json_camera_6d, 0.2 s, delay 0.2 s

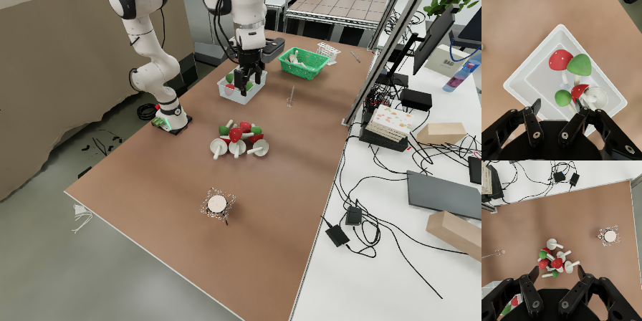R 38 -264 713, 8 60 80, -61 66 -44, 88. L 14 -619 1342, 1 56 83, -24 -80 54, 80. Camera 874, -2 -59 -80
{"right": {"position": [0.038, -0.264, 0.713], "rotation": [0.790, 0.450, -0.417, -0.608, 0.661, -0.439], "gripper": 0.088}, "left": {"position": [0.014, -0.619, 1.342], "rotation": [-0.970, 0.209, -0.122, -0.241, -0.804, 0.544], "gripper": 0.080}}

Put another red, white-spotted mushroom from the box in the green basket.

{"right": {"position": [0.038, -0.264, 0.713], "rotation": [0.790, 0.450, -0.417, -0.608, 0.661, -0.439], "gripper": 0.088}, "left": {"position": [0.039, -0.685, 1.396], "rotation": [-0.861, 0.444, -0.247, -0.507, -0.727, 0.463], "gripper": 0.056}}
